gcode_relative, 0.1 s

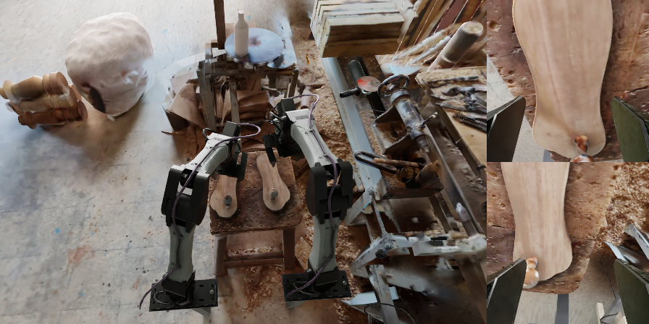R 413 -154 115, 23 5 -97, 20 -98 0, 87. L 396 60 40, 22 -4 -97, -22 -98 -1, 87. Camera -118 26 952, 54 -3 -84, -6 -100 0

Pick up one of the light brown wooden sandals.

T2 G91 G1 X-0.1 Y0.1 Z-2.8
